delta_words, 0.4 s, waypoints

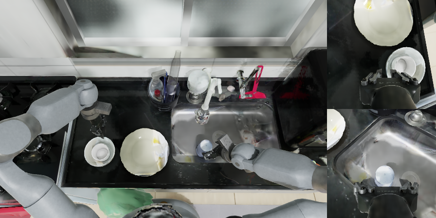R 211 1128 302, -27 89 36, 79 0 61, 88. L -296 1042 342, 5 97 -22, -21 -21 -96, 25. Camera 1132, -1 91 42, 100 1 0

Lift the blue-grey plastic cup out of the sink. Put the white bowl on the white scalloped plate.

R left 8 down 28 away 10 tipaway 0 close 1 L down 24 near 8 tipaway 0 close 1
